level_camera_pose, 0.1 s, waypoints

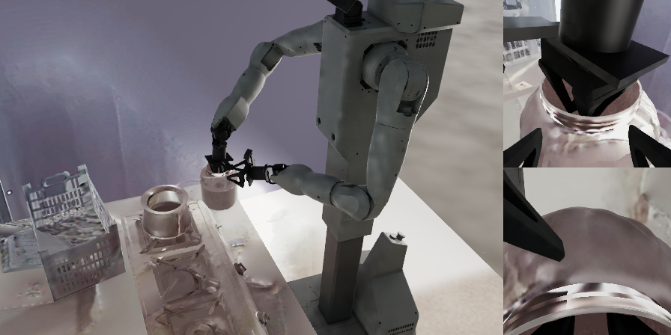R -140 1253 1765, -6 99 -11, -91 -10 -41, 25. L -81 1225 1751, -94 18 29, 29 -1 96, 70. Base. Head 0 54. Camera 1393, 0 56 83, 100 0 0
R465813691494599489409490459025 L480806688406518529529499596070 B500500500 E500500

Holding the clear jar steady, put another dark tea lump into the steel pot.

R465814691495599487407491464025 L480808687406519529529500596069
